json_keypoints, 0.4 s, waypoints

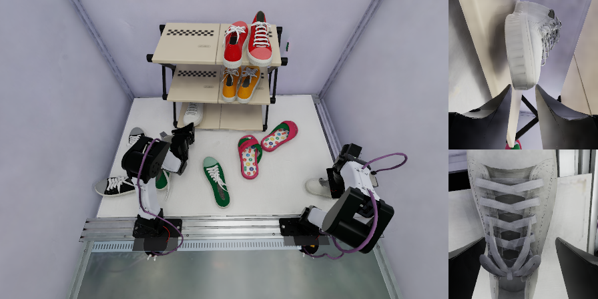R 150 -457 47, -8 -48 -87, -99 12 2, 87. L 468 189 85, 99 6 -12, 12 -2 99, 29. Camera -113 16 849, 50 1 -86, -1 -100 -1
{"right": {"points": [159.9, -399.6, 151.7, 203.4, -463.5, 45.5, 97.5, -450.5, 48.0]}, "left": {"points": [349.5, 182.0, 99.9, 471.4, 188.7, 109.4, 465.4, 189.8, 61.2]}}

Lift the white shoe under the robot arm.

{"right": {"points": [163.6, -402.7, 141.6, 187.4, -464.4, 36.1, 121.7, -455.8, 37.1]}, "left": {"points": [361.7, 184.5, 102.4, 484.4, 189.8, 132.7, 478.0, 191.5, 53.0]}}
